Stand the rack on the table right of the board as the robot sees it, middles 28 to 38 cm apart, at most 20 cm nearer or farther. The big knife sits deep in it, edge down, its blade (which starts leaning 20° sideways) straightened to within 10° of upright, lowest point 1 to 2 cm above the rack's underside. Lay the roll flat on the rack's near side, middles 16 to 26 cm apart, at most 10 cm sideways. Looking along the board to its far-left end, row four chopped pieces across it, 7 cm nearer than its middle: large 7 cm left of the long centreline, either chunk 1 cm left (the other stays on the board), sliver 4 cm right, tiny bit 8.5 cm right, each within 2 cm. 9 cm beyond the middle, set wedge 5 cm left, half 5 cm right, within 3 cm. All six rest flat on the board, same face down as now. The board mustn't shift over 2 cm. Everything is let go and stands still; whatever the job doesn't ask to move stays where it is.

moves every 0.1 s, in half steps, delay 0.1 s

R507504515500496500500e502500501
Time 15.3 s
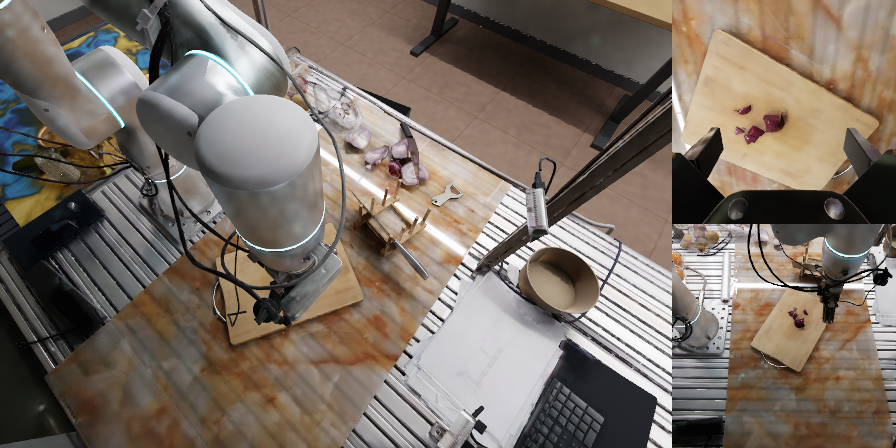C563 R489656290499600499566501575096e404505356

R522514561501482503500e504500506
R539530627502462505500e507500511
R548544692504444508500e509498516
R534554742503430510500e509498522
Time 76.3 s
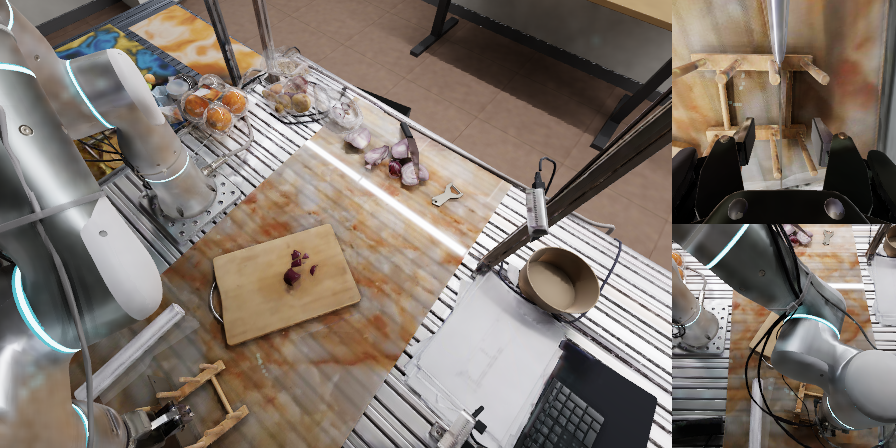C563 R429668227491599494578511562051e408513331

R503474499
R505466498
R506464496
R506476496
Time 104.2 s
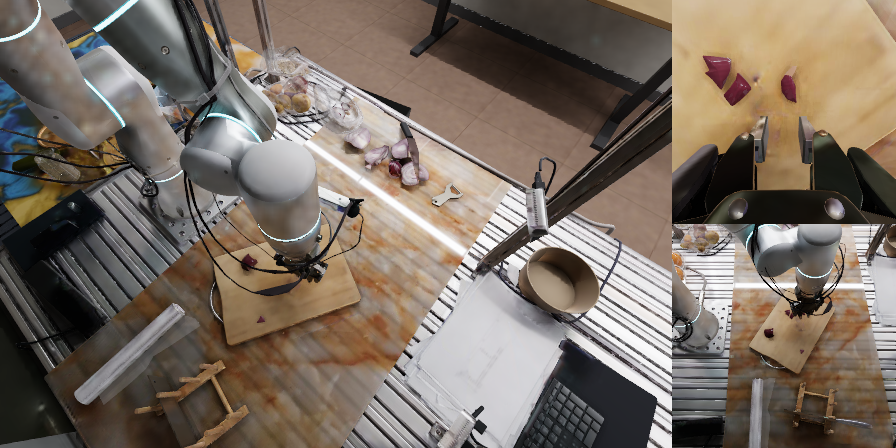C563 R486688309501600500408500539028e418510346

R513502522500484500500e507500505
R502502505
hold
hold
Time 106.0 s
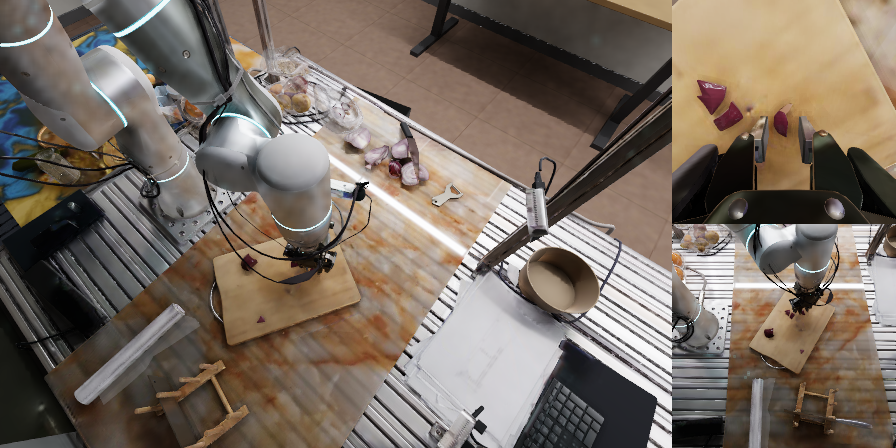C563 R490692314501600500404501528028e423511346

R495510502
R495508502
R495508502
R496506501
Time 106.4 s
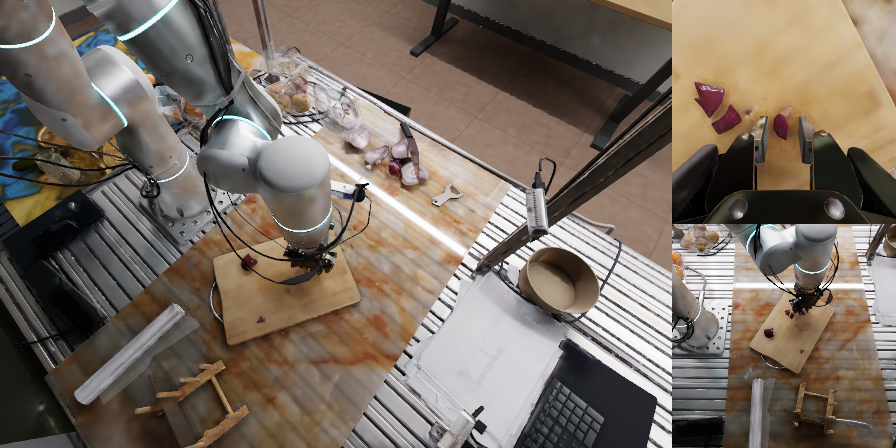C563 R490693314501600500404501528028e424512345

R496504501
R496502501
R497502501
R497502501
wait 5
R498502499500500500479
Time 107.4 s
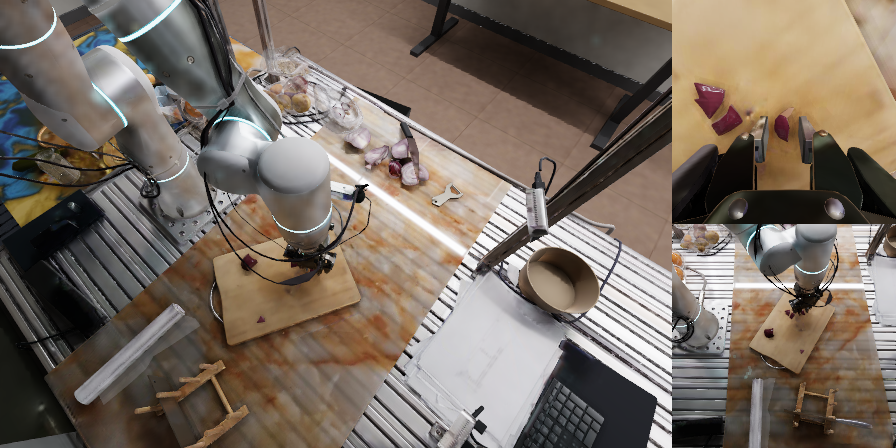C563 R490693314501600500404501528028e425512345

R498502499500500500479
R500500500500502500481
R499494502
R500494500
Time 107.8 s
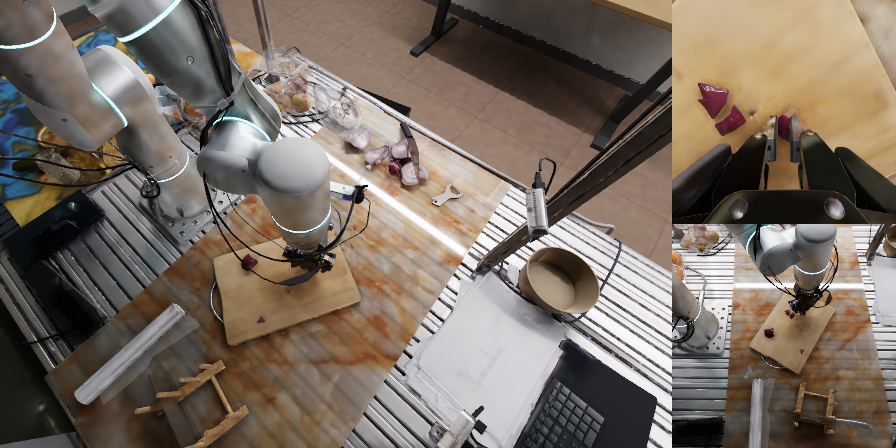C563 R489693314500600500404500528012e425512345

R502496501
hold
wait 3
R502492501
R503488499
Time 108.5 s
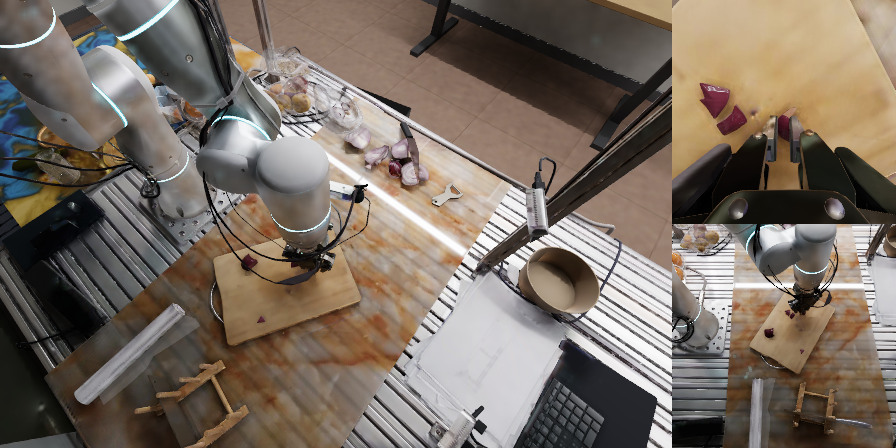C563 R489693314500600500404500528012e424511346

R503478499
R503470497
R508474496
R510486495
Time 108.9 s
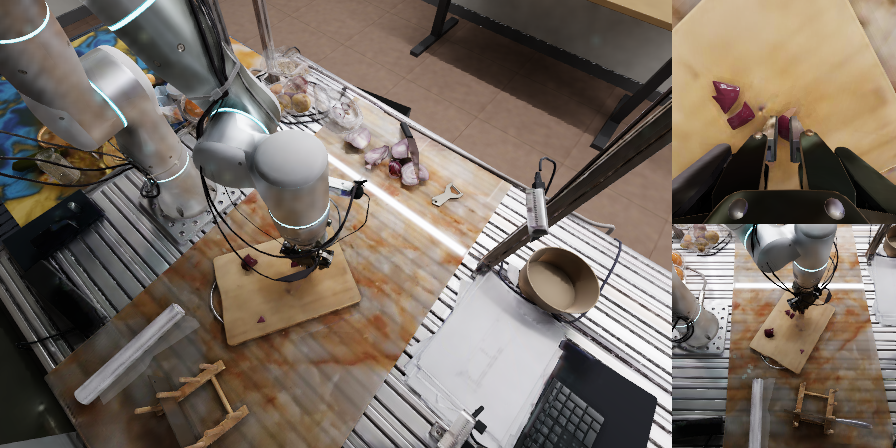C563 R488690314500600500404500528012e421510347

R505496498
R503498497
R503498497
R503498497
R501498498
hold
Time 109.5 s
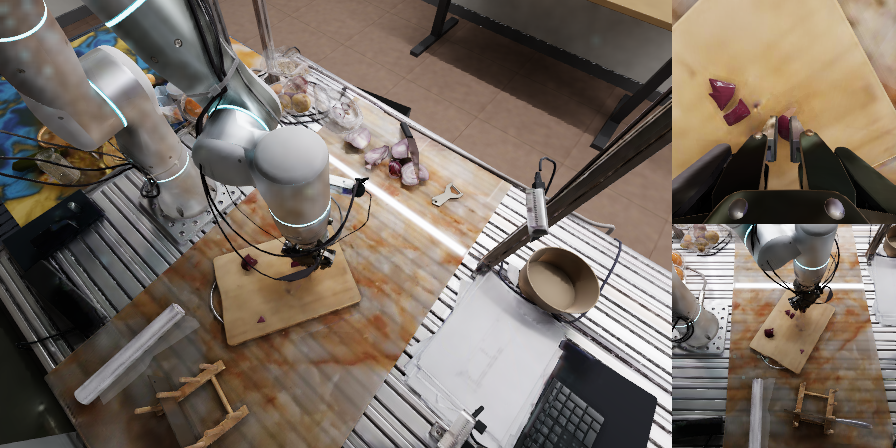C563 R489688314501600500404501528012e420510347

hold
R483500483e492498497
R438502443e474496490
R379506405e455494484
R336512394e444492484
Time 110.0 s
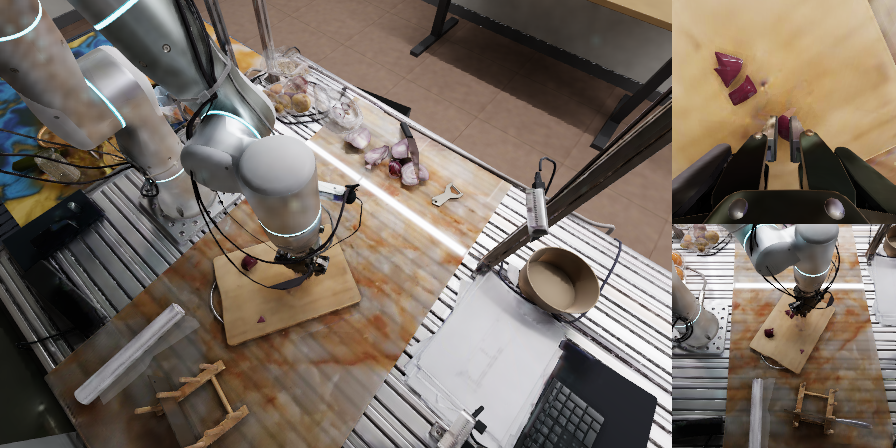C563 R483688307501600500403501526012e417509346

R334512412501506503490e447494489
R376510449501506503490e462496495
R443504481e481498500
R484502498
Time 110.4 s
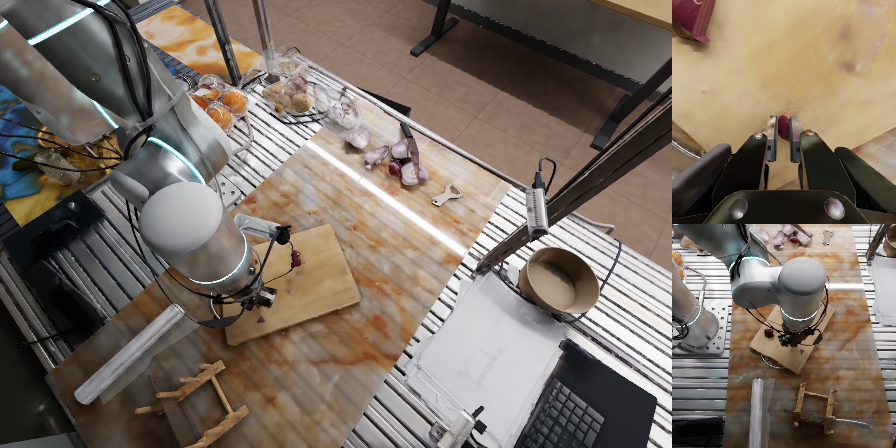C563 R457690292501600500404500528012e408508344

hold
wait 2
R499502502
R499506502
R499508502
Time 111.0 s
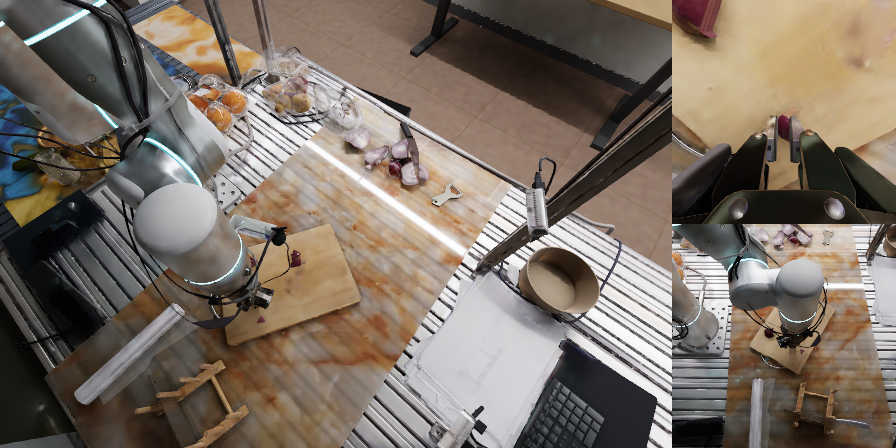C563 R456690292501600500404501528012e408508344

R497510503
R497510503
R497508503
R497508503
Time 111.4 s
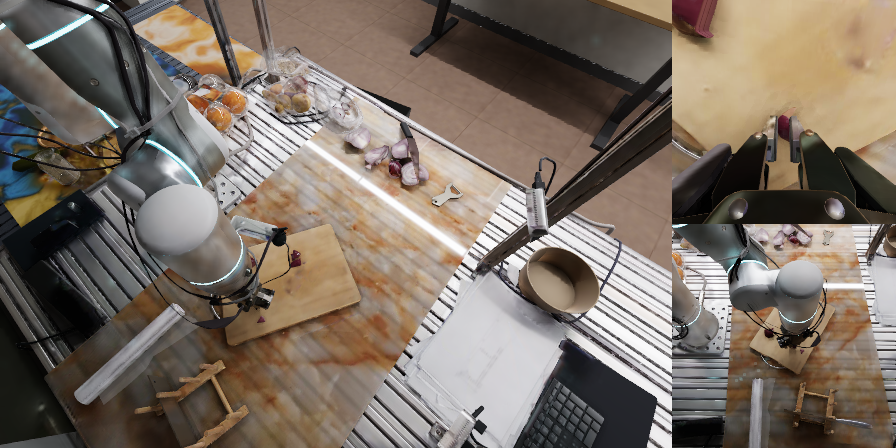C563 R456691292501600500404501528012e409509343

R499510502
R499510502
R497510503
R497506501
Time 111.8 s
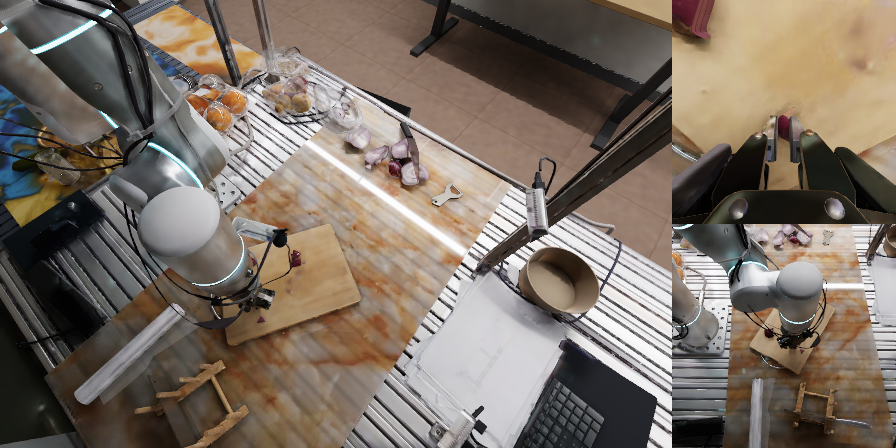C563 R457692292501600500404501528012e410509342

R497504503
R497504501
R497504501
R499502502
R499502502
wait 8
R499500502500500500529
R499500502500500500529
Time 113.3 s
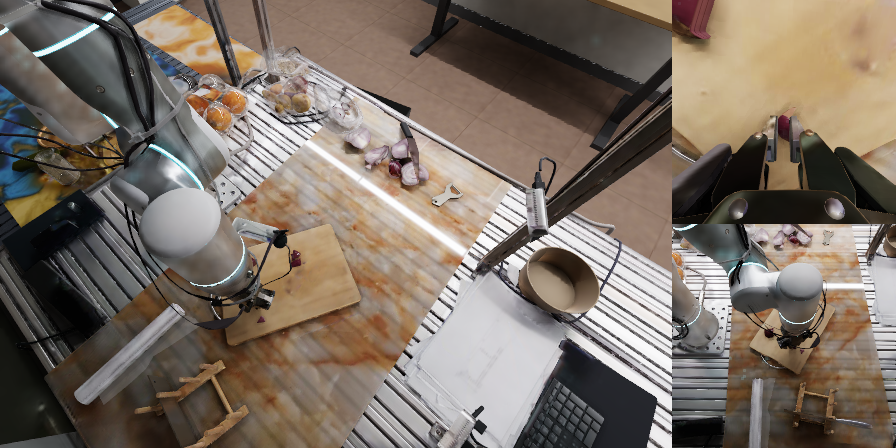C563 R456693292501600500404501528012e410509342

R500498500500500500529
R500498500500500500516
R501486498
R503474499
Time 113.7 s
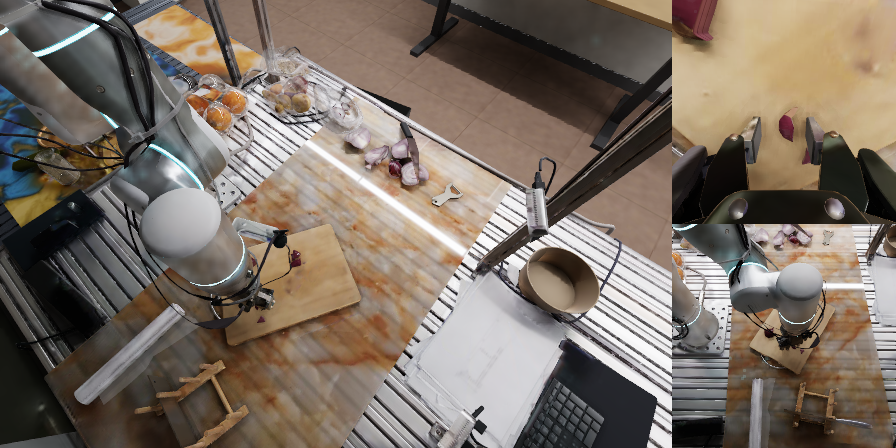C563 R455693293500600501404500528041e410509342

R508464495
R511472493
R509484493
R506494496
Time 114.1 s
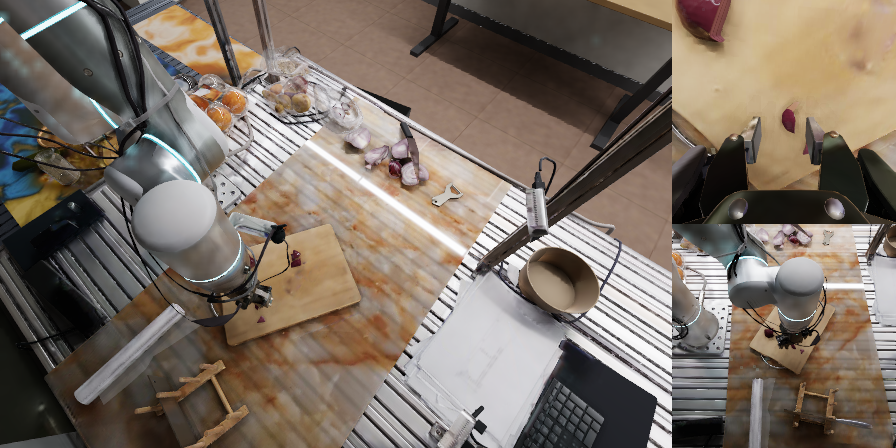C563 R456689293500600501404500528041e406508346

R504496495
R504496495
R503496497
R503496497
R503496497
R503496497
R503496497
R503496497
R503496497
hold
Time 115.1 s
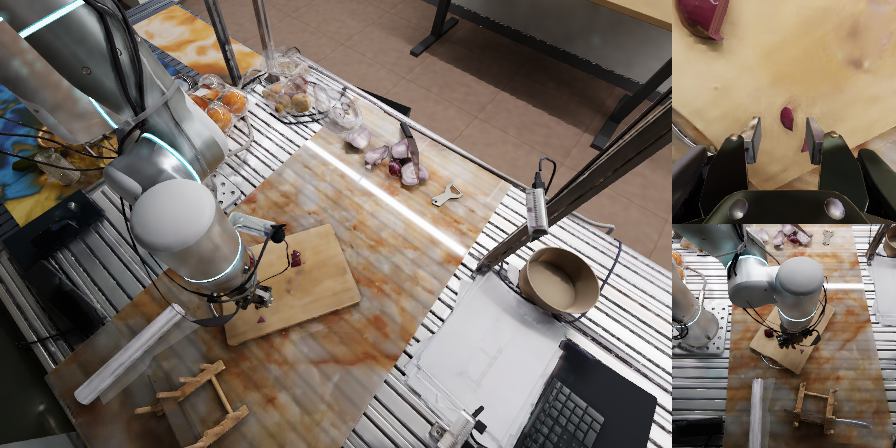C563 R456688292500600500404500528041e406508346

hold
hold
R553500547500480500500e508500503
R639500646500446500500e523502506
R660500692500434500500e529502508
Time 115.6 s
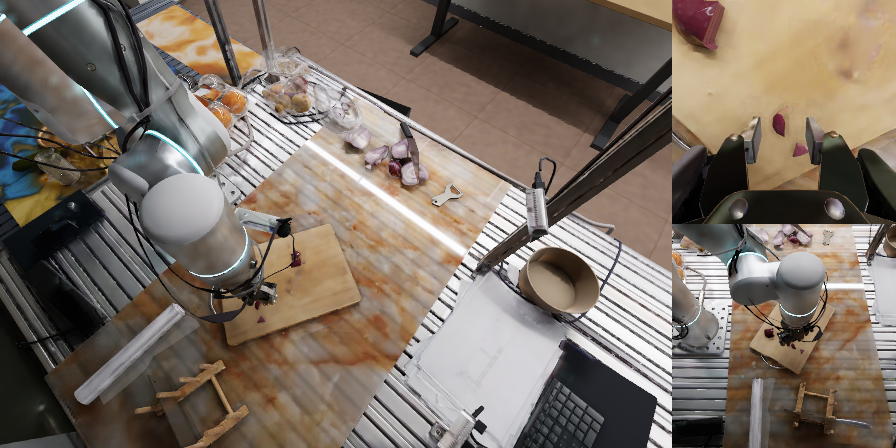C563 R462688298500600500402500521041e407508347

R592502629503458499500e518502504
R519504543502488501500
R495506502
R497504501
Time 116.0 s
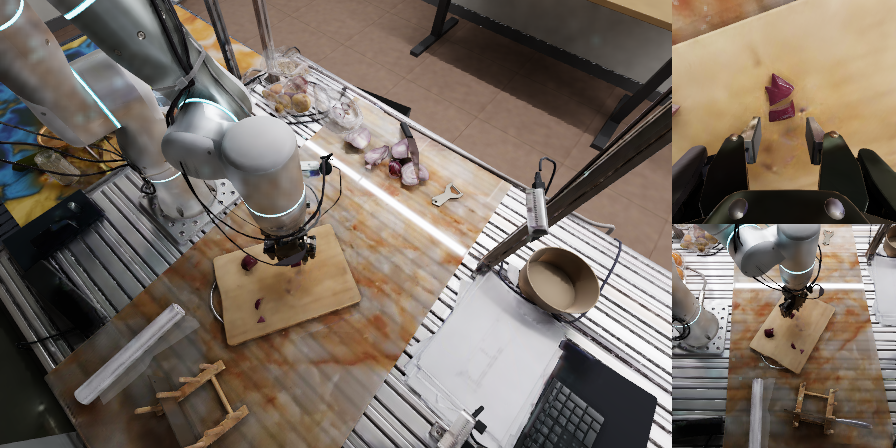C563 R479687317501600500400501497041e410508348

R497504503
R497504503
R497504501
R497504501
R497504501
R497502503
R497502503
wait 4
R497506501
R498510499
R498512499
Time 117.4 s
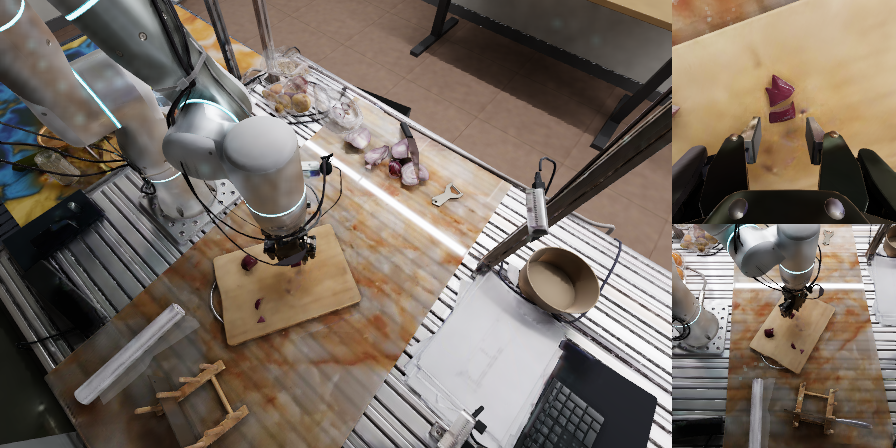C563 R479688318500600500400500497041e410508347

R497512501
R497510501
R497510501
R498508499
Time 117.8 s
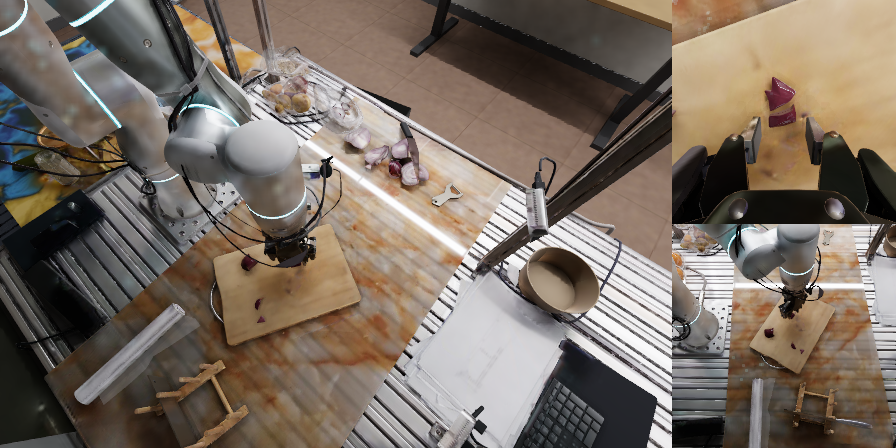C563 R479690318500600500400500497041e412508346

R498508499
R498508499
R498508499
R498508499
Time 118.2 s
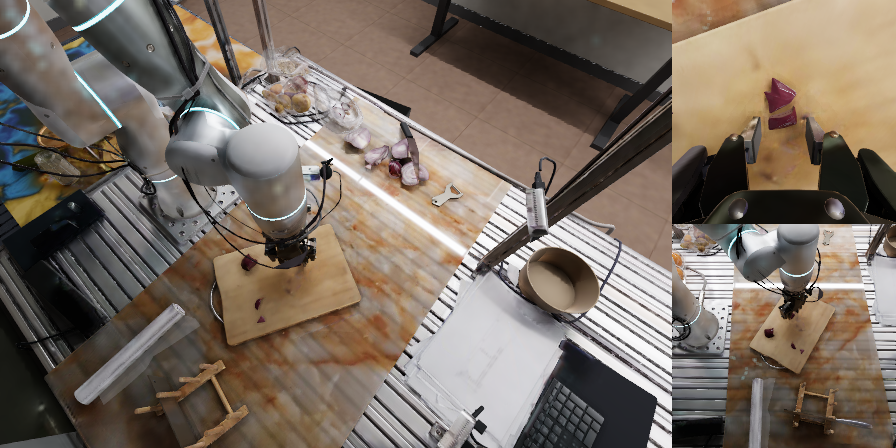C563 R479691318500600500400500497041e413509345

R500508500
R499508502
R497508501
R498508499
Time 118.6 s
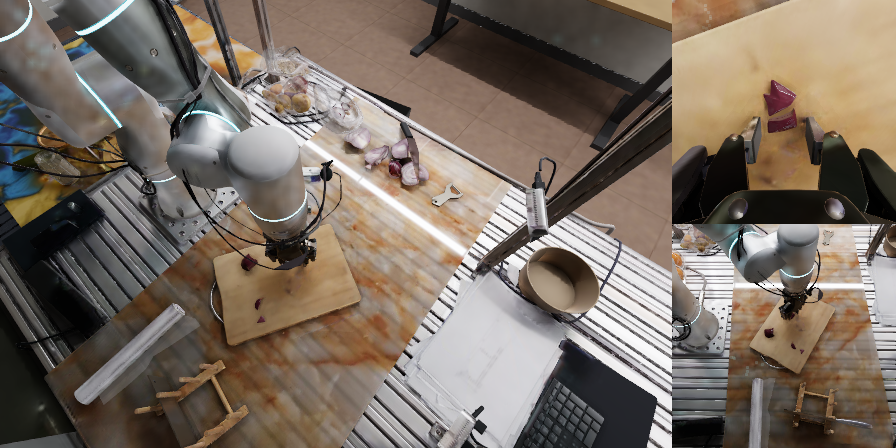C563 R479692318500600500400500497041e414509344

R498508499
R498504499
hold
hold
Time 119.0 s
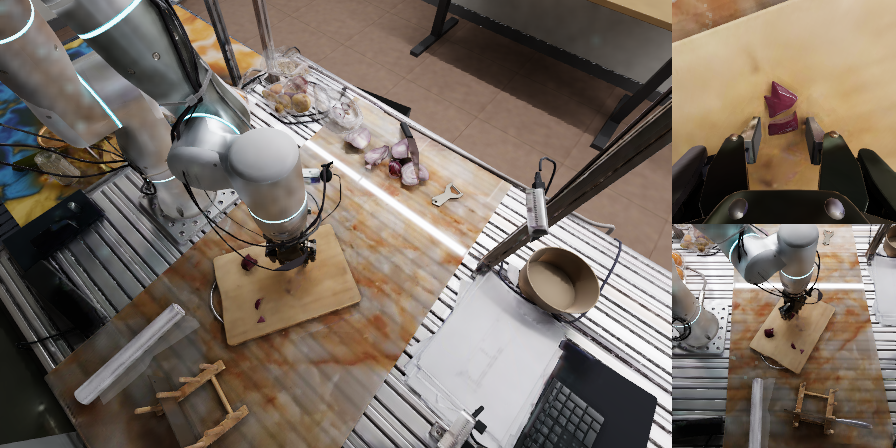C563 R478693318500600500400500497041e415510344

hold
R500500500500500500474
R500500500500500500474
R500500500500500500476
R500500500500500500493
